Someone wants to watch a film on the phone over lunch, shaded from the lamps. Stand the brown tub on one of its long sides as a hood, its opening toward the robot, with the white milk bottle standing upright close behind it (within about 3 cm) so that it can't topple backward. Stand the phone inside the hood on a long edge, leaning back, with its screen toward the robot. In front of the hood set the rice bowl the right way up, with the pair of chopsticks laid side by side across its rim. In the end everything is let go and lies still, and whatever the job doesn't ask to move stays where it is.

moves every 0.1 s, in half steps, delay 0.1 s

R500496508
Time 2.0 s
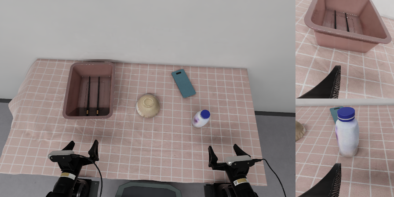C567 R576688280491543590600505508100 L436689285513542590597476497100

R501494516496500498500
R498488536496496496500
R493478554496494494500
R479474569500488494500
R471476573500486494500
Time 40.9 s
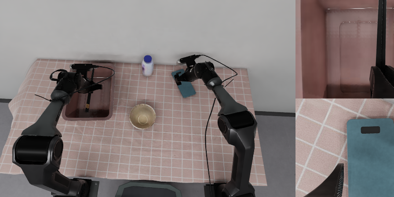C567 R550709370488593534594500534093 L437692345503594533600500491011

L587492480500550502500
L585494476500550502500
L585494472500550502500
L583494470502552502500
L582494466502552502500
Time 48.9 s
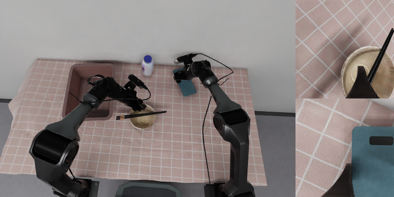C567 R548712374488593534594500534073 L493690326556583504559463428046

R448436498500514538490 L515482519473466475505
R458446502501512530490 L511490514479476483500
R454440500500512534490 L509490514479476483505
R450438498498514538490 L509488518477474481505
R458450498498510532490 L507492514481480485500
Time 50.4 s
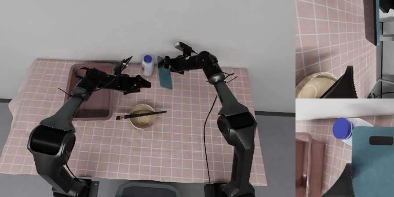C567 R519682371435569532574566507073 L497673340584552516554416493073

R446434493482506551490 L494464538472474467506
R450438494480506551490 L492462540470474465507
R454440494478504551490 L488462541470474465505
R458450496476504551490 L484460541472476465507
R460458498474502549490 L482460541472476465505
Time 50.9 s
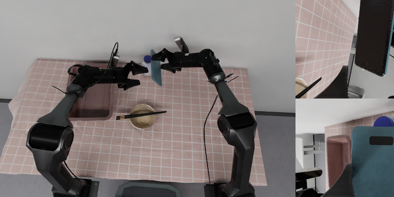C567 R510671370420552530553585496073 L496664348590537524534407516083

R468466502476502545490 L482462537476480467508
R474472503478502539490 L484470533479482471506
R482478505482502535490 L485476527483486477500
R488482505487502527490 L489486519487492483500
R488482507483500531490 L491488516489494484500
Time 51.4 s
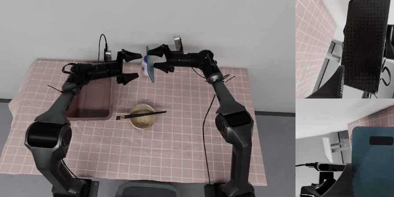C567 R504665370410533527529594482073 L492656355592522534511406533091

R484480507478500537490 L491488516489494484500
R484484511472500543490 L495496512491496488500
R487484513470500545490 L496500506494498494500
R492484510480500535490 L500506502
R496486508485500529490 L502508502
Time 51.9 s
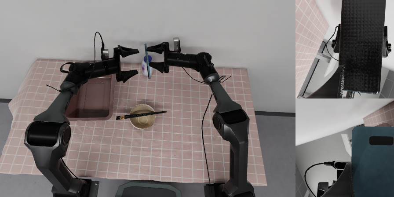C567 R501664372405517525508594467073 L491653357592518536503407537091

R500486508487500525490 L502508502
R500490504491500518490 L502508500
R502492502495498512490 L502508500
R502494502496498508490 L502506498
R502496500496498508490 L502504498
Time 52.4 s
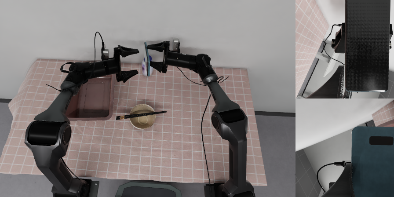C567 R500662373404511526501593463073 L491654357592518536503407538091

R502496500498498508490
R502496500498498506490
R502496500
hold
hold
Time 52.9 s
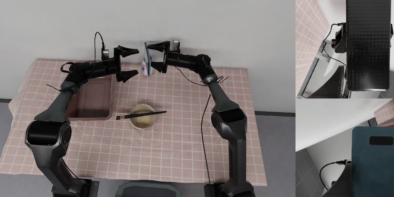C567 R500662373404509525498592462073 L491654357592518536503407538091

hold
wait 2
L512504505
L524506509
L537506516
L543504518502498498500
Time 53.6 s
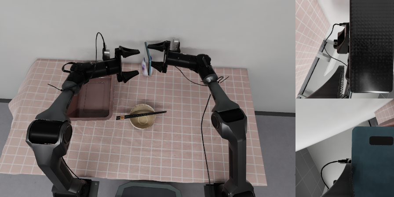C567 R500662373404508525498592462073 L492655358592518535504408538091

L539500520
L527498517
L521498517
L519496515
L521496515
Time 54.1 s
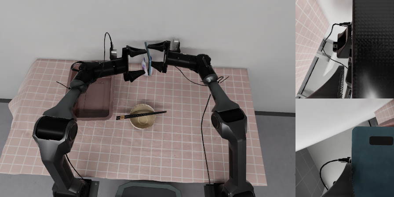C567 R500662373404508525498592462073 L499657360592517534503408538091

L521496515
L515496513
L515496511
L515496513
L515494511
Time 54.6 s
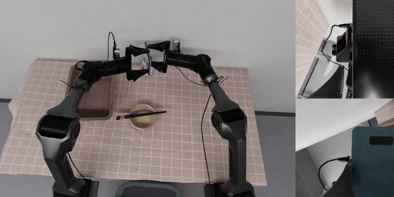C567 R500662373404508525498592462073 L501657361592517534504407538091

L510494510
L506494508500496498463
L504494508500496498463
L502494508500496500476
L502494506500496500481
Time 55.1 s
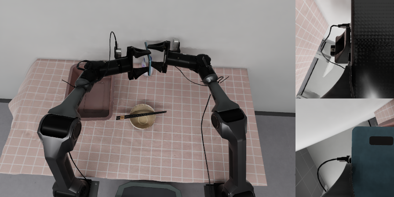C567 R501662373404508525498592462073 L503657361592517535503407538074

L502496506500498500481
L502496506500498500481
L500496504
L498496504
L498498504
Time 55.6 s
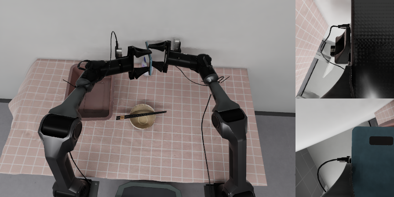C567 R501662373404508525498592462073 L503657362592517535503407538074

L498498502
L498498502
L496498502
L498498502
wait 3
R500500500500500500518
R500500500500500500518
R498500500500500500513
R500504500 L502494494
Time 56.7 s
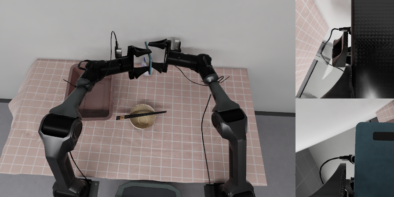C567 R501661373404507525497592461089 L503658363591518537503408539074

R502508500 L502490492
R502508502 L502492494
R502506502 L502492494
R514506497 L495494488
R528506495 L487496487502502502490
R542514490501502488500 L475510479503502514490
R551522486503504482500 L465526474503504526490
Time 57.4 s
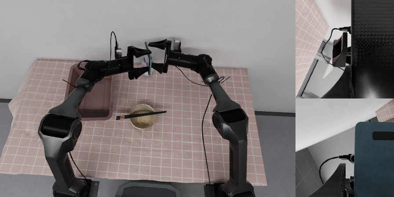C567 R503661372404508525498592462089 L502658362592519536504408538074

R549536486505508470500 L458544468506506538490
R539548486506510460500 L456558466506506546490
R537556488506512454500 L450564466506504550490
R540558490508512450500 L447566471506502552490
R546556490510512449500 L437566477506500552490
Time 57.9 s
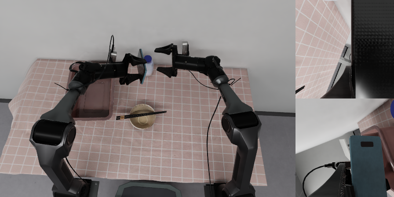C567 R511666369409528530516592464089 L495665355586539532529410532074

R549554488510512449500 L433564479506500552490
R553550485512512451500 L427562481508500552490
R555548485514512451500 L423560484508498552490
R559542485516510451500 L417558486510498552490
R563538485518508451500 L413554488510498552490
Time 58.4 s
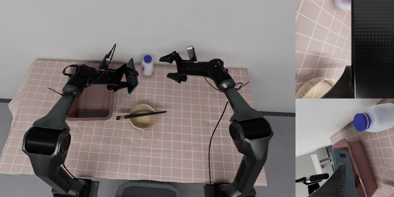C567 R521675364426555538546583470089 L481677348569566531561425524074

R567532483520506451500 L409550488510500552490
R569528483520504451500 L407548488510500552490
R569522481522502451500 L405544491512502551490
R569518483524502453500 L404540493512502551490
R569514481524500453500 L402534495512504549490
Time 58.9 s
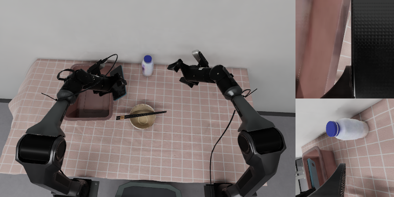C567 R533678359444569546568570478089 L467685345548582532582445517074

R569508481526500453500 L402530495514504549490
R567502481526498455500 L402524497514506549490
R567498481528496455500 L402520497514508551490
R563494481528494457500 L402516499514508551490
R561490481530492457500 L404512501516510551490
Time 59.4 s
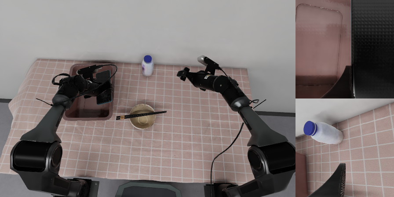C567 R547678353466575557587548490089 L447691341520592534597477506074

R555486479530490457500 L416524506512510543490
R551484480530488457500 L428534509510508538490
R543482480530486461500 L453558516503506524490
R537482482528486465500 L473578519499502514490
R527484487523488471500 L485580519496500506490
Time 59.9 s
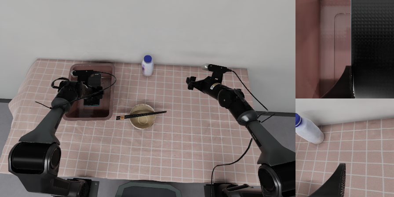C567 R555675348479571567597526504089 L436696341503593536600498499074

R521484487521488475500 L491576518496500504490
R518486489519490477500 L493566518
R514488489519490479500 L493558518500500504490
R512490491517490481500 L493550516500500502490
R508492496512494489500 L493536512
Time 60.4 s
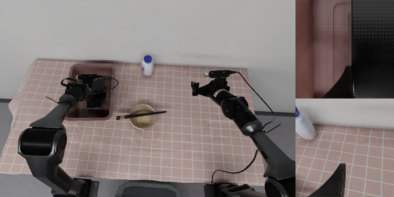C567 R560672344485566574599507514089 L435711342502596529600498499074

R504494498510494492500 L493528512
R504494498510494494500 L495524514506500502490
R504496498510494492500 L495524514506500502490
R504496500508496494500 L494526510
R504496500508496496500 L494526508
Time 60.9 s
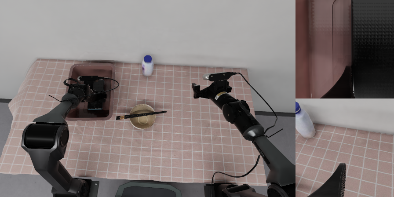C567 R560671342485564576598503518089 L435715343502596529600499499074

R504496502506498496500 L494526506
R504498502506498496500 L494526506
R502500504 L494520506504498502514
R502500504 L494516506504498502512
R502500504 L494512504504498502510
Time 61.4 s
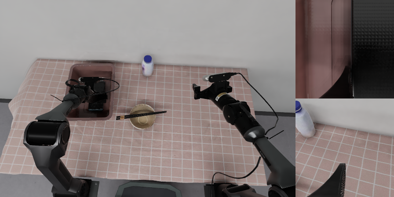C567 R560670342484563576598500520089 L435717344502595530600499499085

R504500504 L494512502
R502500504 L494512500
L494514500
L496514498
L496512496
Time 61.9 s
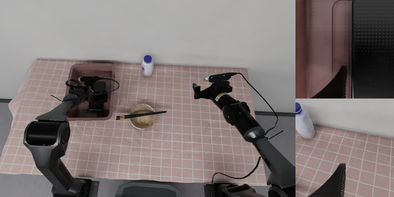C567 R561670343485562577598500520089 L435717345501595532600499500085

L498508496
L500504496
L500504496
L500504496
L500504496
L500504496
L500504496
L500502498
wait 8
L500484496
L500466494502502500500
L500424490506502500500
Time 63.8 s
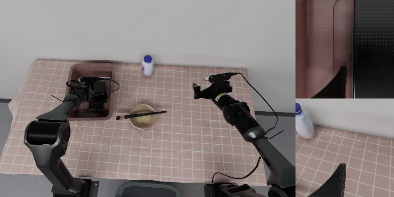C567 R561670343485561577598500520089 L434718345501595531600499500085

L498386492512502501500
L498358498518500499500
L496352498518500499500
L468368506520498493491
L442384511519498487491
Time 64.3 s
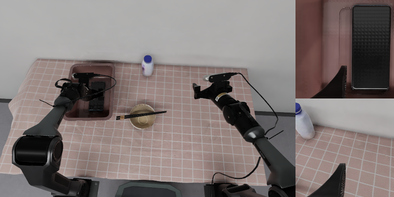C567 R561670343485561577598500520089 L432697341501594535600499500082

L425418514519498481481
L421442516517498481486
L429458517517500481493
L435474519515500483488
L443488519513500485488
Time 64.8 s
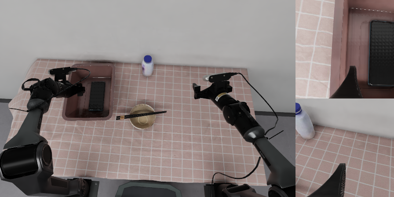C567 R561670343485561577598500520089 L416689342511590542599486504059

L451494516512500489493
L461492516512500491500
L467488516510500494500
L479484515510502496500
L483484515508502498495
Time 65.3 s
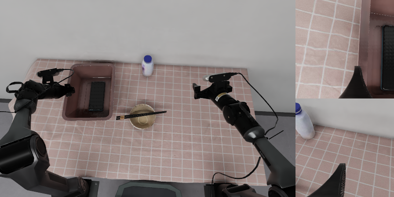C567 R561670343485562577598500520089 L407692343517588544598479505053

L487486515508502498495
L485486513508500498500
L485486513508500498500
L485486513508500498500
L485486515508500498500
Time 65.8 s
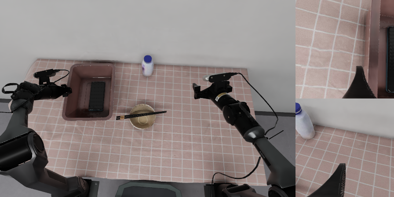C567 R561670343485562577598500520089 L404694343519587545597476505048

L489484513508500500500
L495480512508500500500
L499478512508502502500
L499478512508502502500
L499478512508500502500
